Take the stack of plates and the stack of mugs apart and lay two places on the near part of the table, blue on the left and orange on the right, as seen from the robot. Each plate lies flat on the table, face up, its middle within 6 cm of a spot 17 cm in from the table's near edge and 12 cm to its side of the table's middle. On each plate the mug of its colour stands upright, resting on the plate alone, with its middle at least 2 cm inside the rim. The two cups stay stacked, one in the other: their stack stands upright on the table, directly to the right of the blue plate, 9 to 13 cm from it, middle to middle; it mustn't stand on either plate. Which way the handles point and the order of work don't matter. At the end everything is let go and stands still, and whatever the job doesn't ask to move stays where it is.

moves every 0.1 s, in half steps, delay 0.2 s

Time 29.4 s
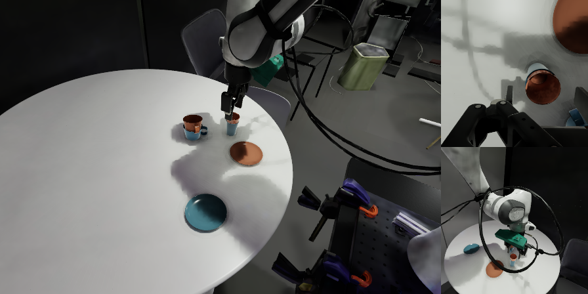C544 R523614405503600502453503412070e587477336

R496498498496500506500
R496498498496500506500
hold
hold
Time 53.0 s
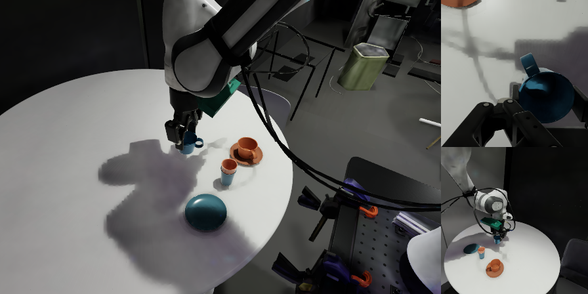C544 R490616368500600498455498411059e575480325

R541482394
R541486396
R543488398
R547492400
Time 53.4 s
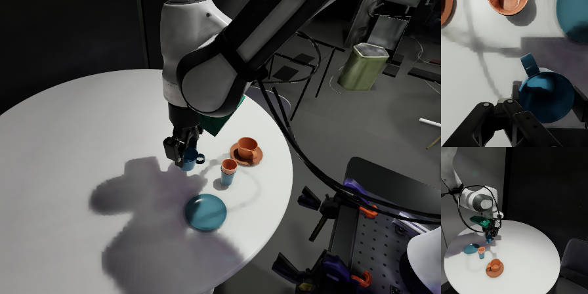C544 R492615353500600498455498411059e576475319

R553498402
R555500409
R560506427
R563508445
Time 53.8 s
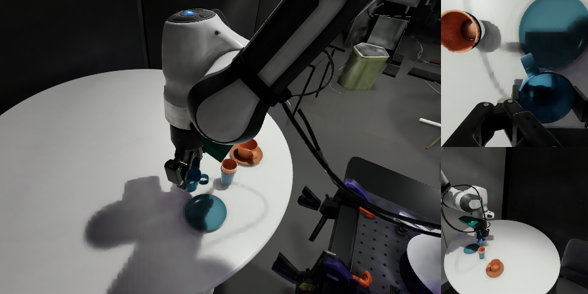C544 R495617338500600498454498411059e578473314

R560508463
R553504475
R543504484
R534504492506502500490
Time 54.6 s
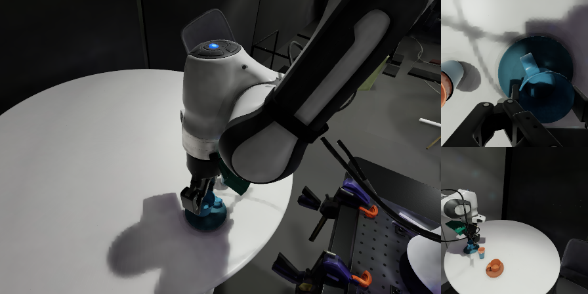C544 R503623330499600498454498411059e578472312

R516512503
R516516503
R514514503
R514508503
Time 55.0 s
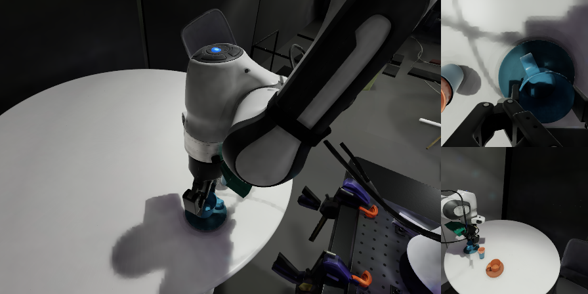C544 R504624330499600498454498411059e578472312

R512504503
R512500503
R512498503
R512498503
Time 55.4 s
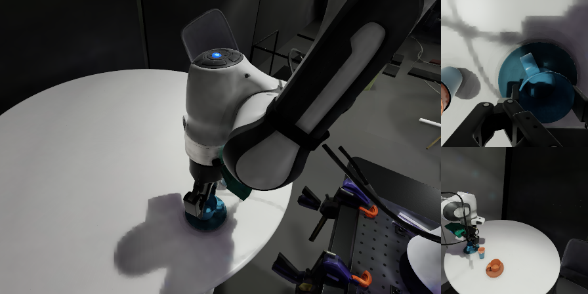C544 R504626330500600498454498411059e577473312

R512498503
R510498500
R508496500
R504494500
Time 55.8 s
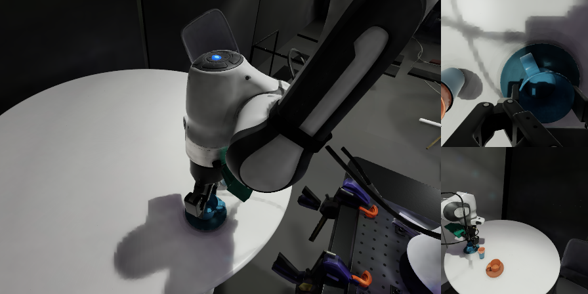C544 R505626330500600500454500411059e577473312

R502494500
R502494500
R502494500
R502494500
R502496500
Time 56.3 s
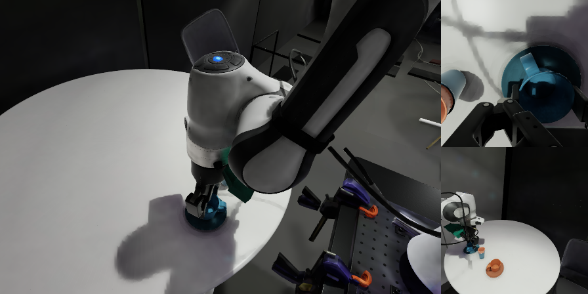C544 R505626330500600500453500411059e577472312

hold
hold
hold
hold
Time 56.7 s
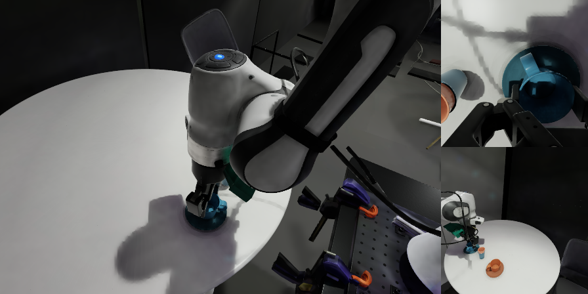C544 R506625330500600500454500411059e578472311

R500502500500500500529
R500500500500500500529
R500474500500500500529
R500448500500500500522
R500414500500500500513
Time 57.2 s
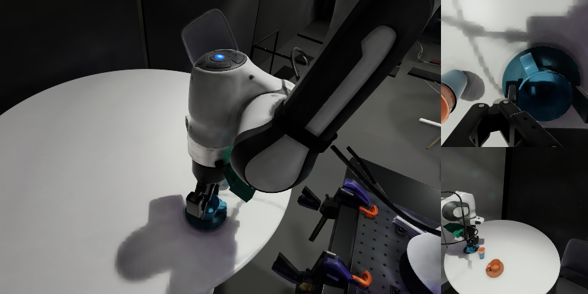C544 R506625330500600500454500411074e579471311

R504386496498500498505
R506382492
R510386490
R513424489
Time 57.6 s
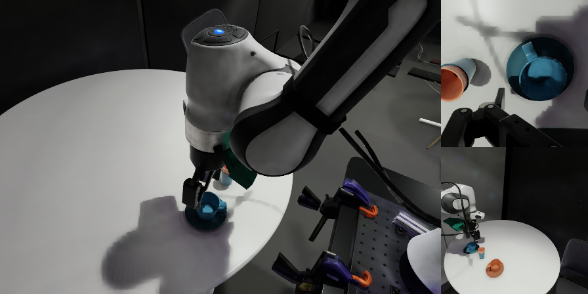C544 R504612331500600502453502412087e585467308

R512460491
R510488490494498500500
R508502490494498500500
R504506492492498500500
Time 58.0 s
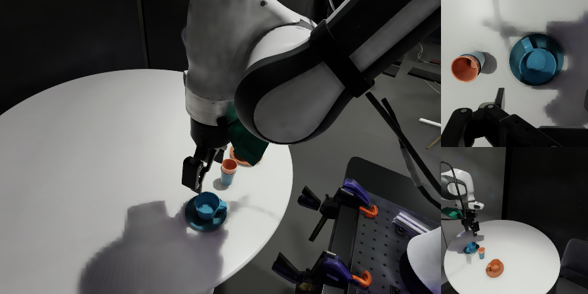C544 R505602331500600503453502412087e592462305

R500502492494498500500
R498500496
hold
hold
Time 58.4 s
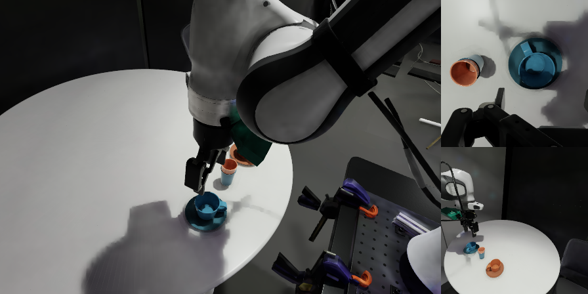C544 R506603330500600501454501411087e593462305

hold
hold
hold
hold
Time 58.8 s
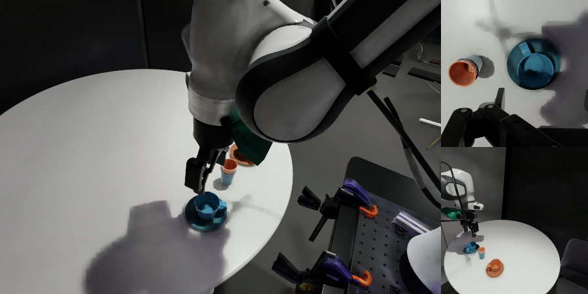C544 R506603330500600500454500411087e593462305

hold
hold
hold
hold
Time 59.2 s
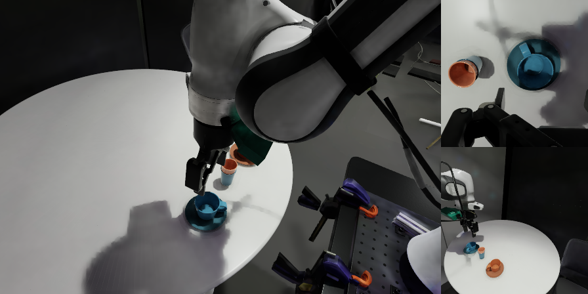C544 R506603330500600500454500411087e593462305

hold
hold
hold
hold
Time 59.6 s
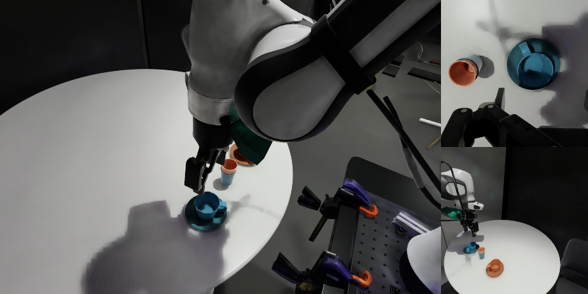C544 R506603330500600500454500411087e593462305

hold
hold
hold
hold
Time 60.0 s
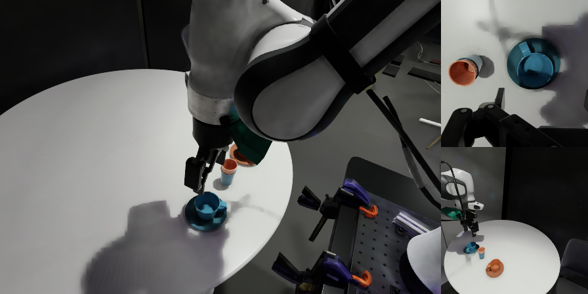C544 R506603330500600500454500411087e593462305

done
